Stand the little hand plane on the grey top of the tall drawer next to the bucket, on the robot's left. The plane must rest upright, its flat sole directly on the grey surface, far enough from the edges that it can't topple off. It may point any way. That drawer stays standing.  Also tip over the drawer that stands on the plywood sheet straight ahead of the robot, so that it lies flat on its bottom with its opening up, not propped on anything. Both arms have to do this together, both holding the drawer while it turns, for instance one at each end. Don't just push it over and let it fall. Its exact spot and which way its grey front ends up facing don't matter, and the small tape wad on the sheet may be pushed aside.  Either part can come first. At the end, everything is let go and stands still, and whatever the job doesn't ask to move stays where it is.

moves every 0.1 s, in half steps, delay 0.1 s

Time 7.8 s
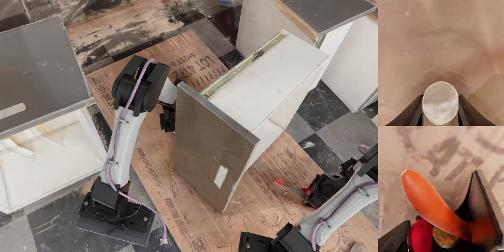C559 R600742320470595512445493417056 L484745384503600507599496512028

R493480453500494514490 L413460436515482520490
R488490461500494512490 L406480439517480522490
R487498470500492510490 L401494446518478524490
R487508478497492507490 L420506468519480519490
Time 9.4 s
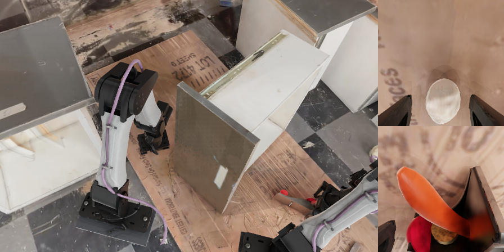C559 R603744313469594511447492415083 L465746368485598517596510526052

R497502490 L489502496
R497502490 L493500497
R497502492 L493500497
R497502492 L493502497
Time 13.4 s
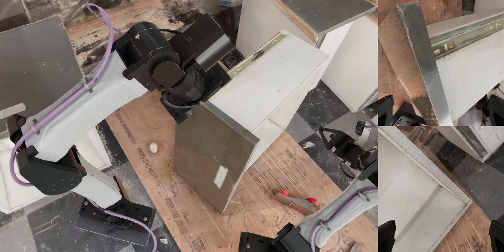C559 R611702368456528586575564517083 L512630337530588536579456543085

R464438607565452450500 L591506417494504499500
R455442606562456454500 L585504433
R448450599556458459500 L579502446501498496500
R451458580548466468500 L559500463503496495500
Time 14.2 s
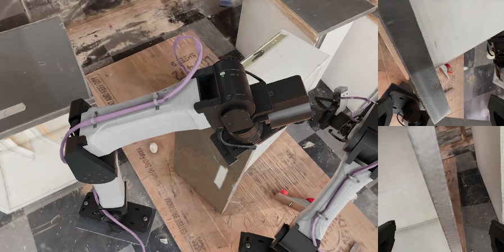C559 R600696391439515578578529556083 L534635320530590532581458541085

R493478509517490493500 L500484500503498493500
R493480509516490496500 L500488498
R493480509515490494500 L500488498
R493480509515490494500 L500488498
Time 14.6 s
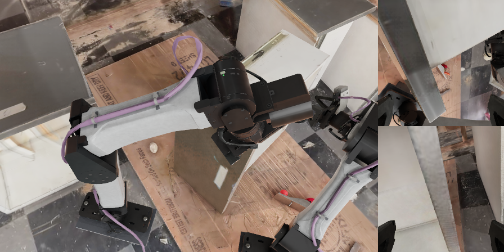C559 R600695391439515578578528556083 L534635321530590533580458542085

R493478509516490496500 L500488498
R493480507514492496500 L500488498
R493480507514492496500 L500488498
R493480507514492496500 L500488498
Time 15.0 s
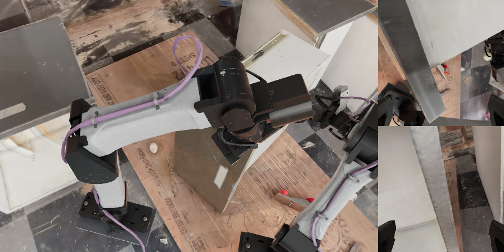C559 R600695391439515578578526557083 L534635321530589533580457542085

R493482507512492496500 L500490498
R493482507512492498500 L500490498
R491482507512492498500 L498490498
R493482507512492498500 L498490498
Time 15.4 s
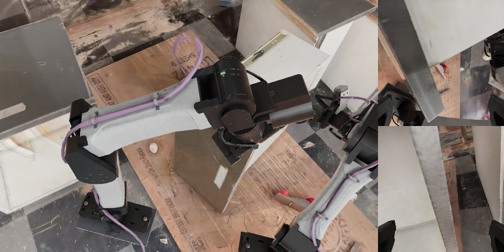C559 R601695391439514578578526557083 L534634321531589533580457542085

R493484505512492498500 L498490498
R491484505510492498500 L498490498
R491484505510490498500 L498490498
R491486505510490498500 L498490498
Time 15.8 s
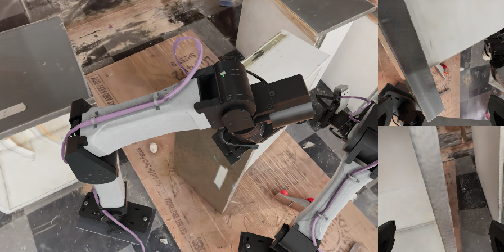C559 R601695391439514578578525557083 L534634321531589533580457542085

R491484505510490498500 L498490498
R491484505512492496500 L498490498
R493482507512492496500 L498492500
R493482507512492496500 L498494500
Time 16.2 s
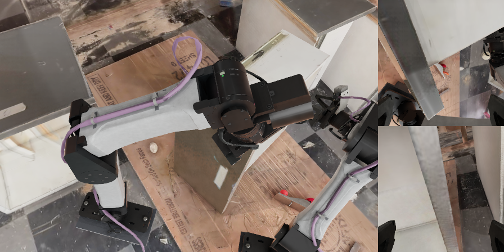C559 R600695391439514578578526557083 L534634320532589533580456542085

R493482507512492496500
R493482507512492496500
R493482507512492496500
R493482507512492496500
R493484507512492496500
R493486507510494497500
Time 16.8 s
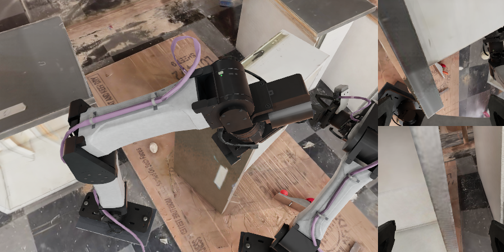C559 R600694391437513577577524559083 L534634320532589533580456542085

R494492503506496499500
R494496503
R496500501
R496500501
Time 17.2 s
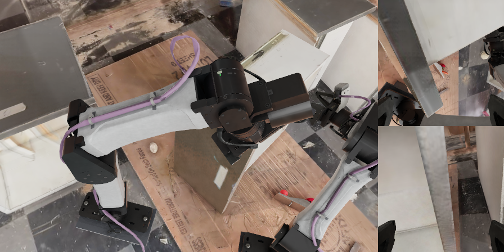C559 R600692392437512577577521560083 L534633320532589533579456542085

R496502501
R496502501
R496502501
R496502501
R496502501
R496502501
hold
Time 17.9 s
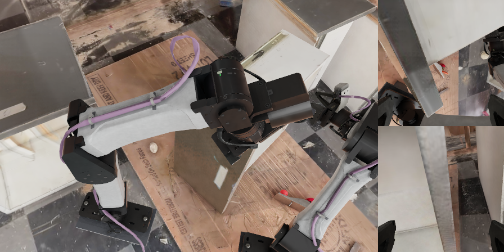C559 R600693392436511576577522561083 L534633320532589533579456542085

hold
hold
hold
R487502518506494497495 L494520503499498508500
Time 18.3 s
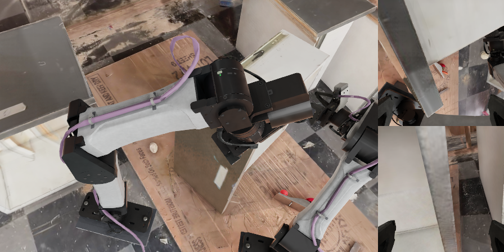C559 R600693392436511576576522561083 L534633320532589533579456542085

R473504536513488494495 L491538505498496514500
R463504546517484493490 L487552508497496519500
R461498546519484493490 L485564508497496523500
R471492535517488493490 L487556508497496521500
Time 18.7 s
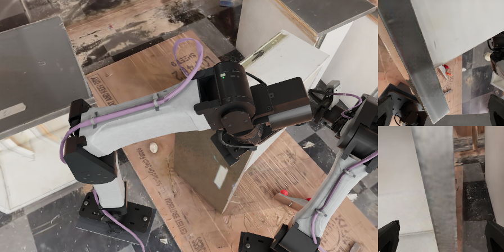C559 R593695398430508571572518568071 L533638320527590533582460542085

R484486527517492493490 L491546509498494516500
R494486515514496496490 L495536509498496510495
R500488510510498497490 L495534507498496510495
R503490508506500497490 L497530507498496510490
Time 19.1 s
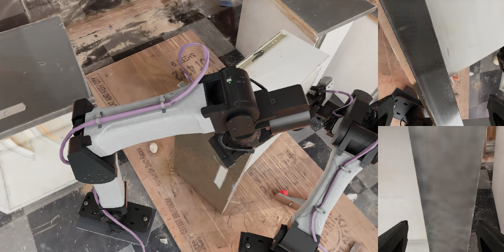C559 R591695400428505569569513571057 L532641321523592533583464543081

R503492508504502497490 L497522505499496508490
R503492506504502497490 L499522504499498508490
R505494505502502498490 L499522504499498506490
R505496505502502498490 L499522504499498508490
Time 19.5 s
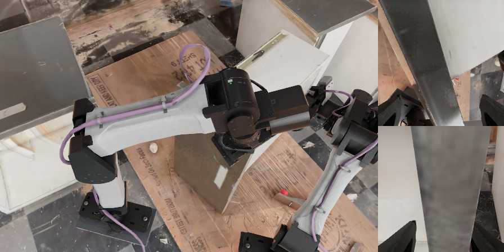C559 R590694401427504569569511572042 L532641321523592533583464543067

R505496503500502498490 L497522505499498508490
R505496503500502500490 L497520505499498508490
R505498503500502500490 L497520505499498508490
R505496505502502498490 L497520505499496508490
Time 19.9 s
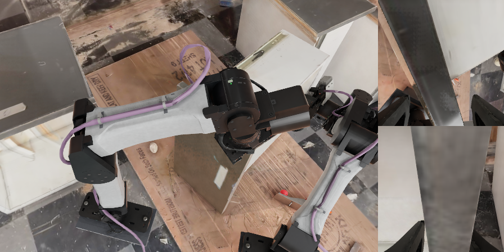C559 R591694401428505569569511571027 L532641321523592533583464543052

R503496504502502498490 L497520505499496506490
R500496500502500500490 L499520504499498506490
R498496498502498500490 L499520504499498506490
R497496496502496500491 L497520505499498508490
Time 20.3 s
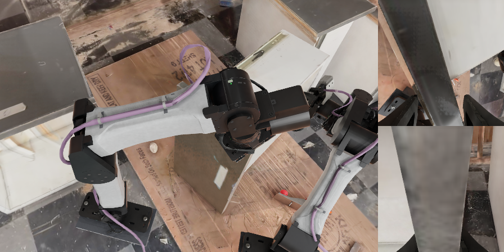C559 R591694402429505570570510570019 L532641321524591533582463543038

R497496496500496500495 L496522503497498509490
R497496496500498502495 L494522503497498509495
R497496496500498502495 L496522503497498509495
R506470483510494497505 L472514504500498514495
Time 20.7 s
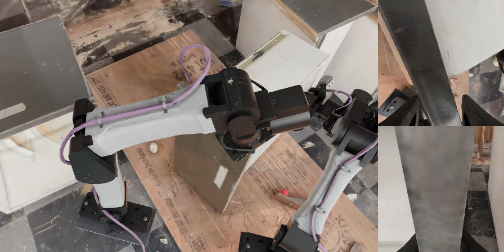C559 R591694402429505570570510570019 L532641321524591533582463544038

R514446470517492491500 L450508504503500518505
R524440442521498489500 L435504498505506519500
R530434417523502488500 L422502490505512521500
R538438389521510489500 L416504480507522521500
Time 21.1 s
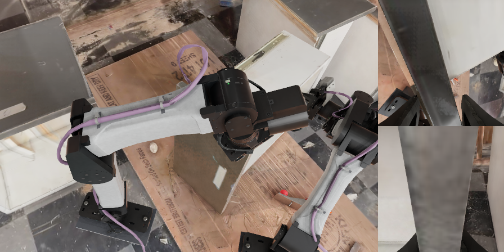C559 R592694399430505572572509569018 L531641321524591533582463543036

R538442377521514489500 L422508477507528521505
R535444369520518487500 L423510475509532521500
R531446368520518487500 L429512474509534519505
R520450367518518487500 L434512476509536517500
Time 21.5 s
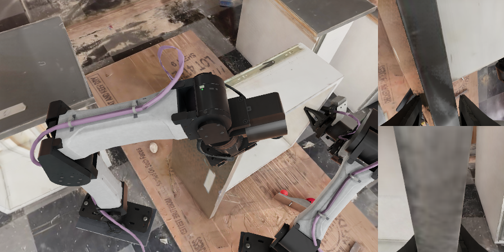C559 R599694379444505583582509556019 L522640316527591531588464532032

R514450368518518485500 L436514475507538517505
R507458388514514488500 L451518473502536516500
R502464409511512490500 L466520473500534514500
R499460456510504488500 L497502494508524501505
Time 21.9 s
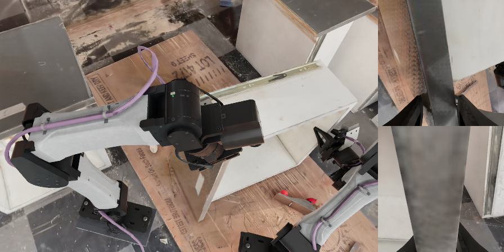C559 R602694362458505590590509542019 L515640313530591529591463520031

R496454488512500484500 L524482514514514488500
R492448513508496485500 L521476533512512488500
R493442521506496483500 L517470548513512490500
R488432538504496483500 L507460574513516492500
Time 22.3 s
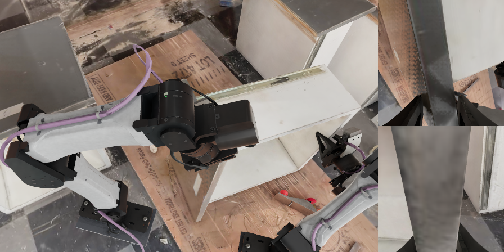C559 R602694360460506591591509540019 L514639313531591527591463518031

R483426551502496484500 L500452595515518494500
R479424564502498486500 L491452617520520499500
R477424572502498488500 L485454630523524503500
R475436575503498493500 L478470635522530511500
